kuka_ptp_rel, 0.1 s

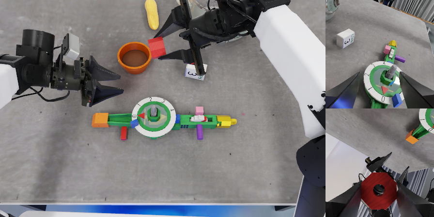R joints 24 115 116 -57 -47 100, 393 10 248, 3 82 -58, -87 -26 -41, 40. L joints -7 95 63 -25 63 37, 349 110 162, 14 -91 -39, -92 -27 30, 50. Camera 4 -1 706, 46 0 -89, 3 -100 2

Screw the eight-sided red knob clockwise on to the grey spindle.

R: GRIP(0.0)
L: PTP_REL {A1 -0.02, A2 -0.03, A3 -0.02, A4 -0.73, A5 -0.67, A6 -3.35}
L: GRIP(51.4)
